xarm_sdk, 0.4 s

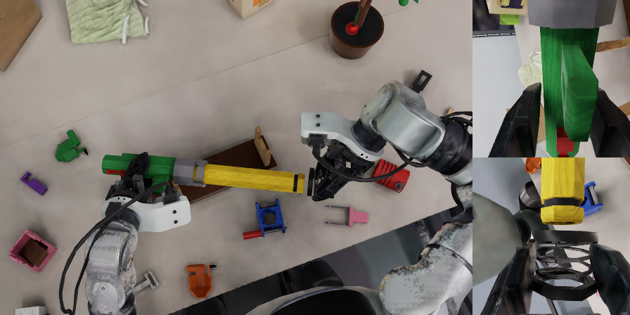R 207 -118 169, -23 61 -76, 76 -38 -53, 41. L 326 122 151, 75 -40 -52, -50 17 -85, 30. Camera 66 65 940, 28 -10 -96, -33 -94 0
right.set_servo_cartesian([207.3, -118.2, 169.3, -145.1, -21.6, 48.6])
right.set_gripper_position(444)
left.set_servo_cartesian([326.2, 122.4, 151.4, -121.7, -4.5, -115.4])
left.set_gripper_position(323)

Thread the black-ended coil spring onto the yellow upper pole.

right.set_servo_cartesian([204.8, -116.0, 167.7, -144.7, -21.6, 48.9])
right.set_gripper_position(0)
left.set_servo_cartesian([326.2, 122.6, 151.2, -121.8, -4.4, -115.3])
left.set_gripper_position(0)
